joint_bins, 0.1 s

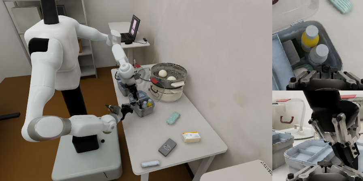R joints -70 35 -9 94 38 25 -13, 425 -117 98, 66 72 -20, 74 -67 0, 0. L joints -11 -83 73 -83 -138 10 -60, 458 -157 95, 32 -22 -92, -17 -97 18, 18. Camera 268 -931 822, 16 79 -59, 98 -20 0

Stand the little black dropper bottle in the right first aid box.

128 128 128 128 128 128 128 0 132 127 124 132 132 134 127 10
